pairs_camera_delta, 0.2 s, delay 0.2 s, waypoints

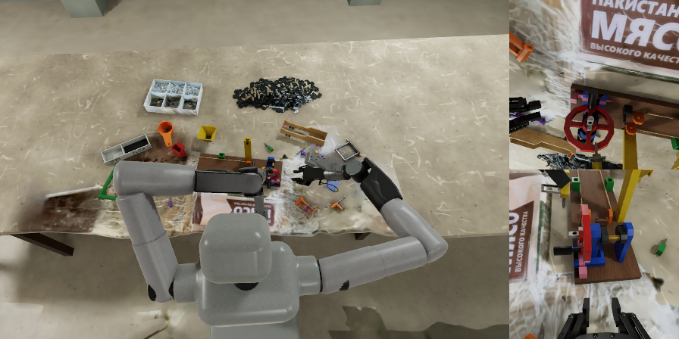R 171 25 1216, -76 8 65, 25 -88 40, 27. L 34 4 1126, 17 -14 98, -98 9 18, 11. Camera 1145, -1 -48 -88

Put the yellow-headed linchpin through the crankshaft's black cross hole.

R: position x=+0 y=+0 z=+0 rotation rx=-0.1 ry=+0.0 rz=+0.1 grip=+1 | L: position x=+17 y=+6 z=+26 rotation rx=+8.1 ry=-1.6 rz=+6.8 grip=-11
